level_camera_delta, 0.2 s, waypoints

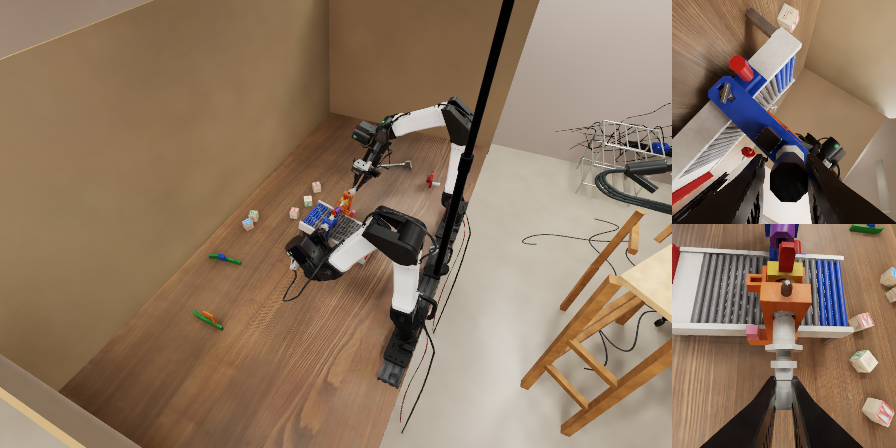R 70 904 1059, -48 75 -46, -84 -24 48, 12. L -53 909 831, 5 28 96, -46 -85 27, 28. Camera 1046, 0 72 70, 100 0 0

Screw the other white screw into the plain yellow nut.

R500500500500500500488 L499495501501500502472
